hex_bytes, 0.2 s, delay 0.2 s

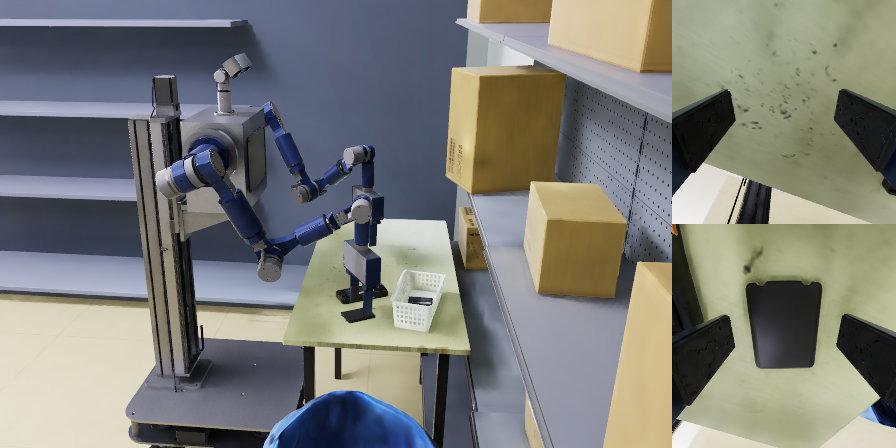R 72 818 1571, 0 100 0, 39 0 -92, 78. L 107 770 1965, 0 100 0, 41 0 -91, 79. Camera 857, 0 34 94, 100 0 0

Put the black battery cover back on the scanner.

7F77FB83A7FB804805172800800800800800800126
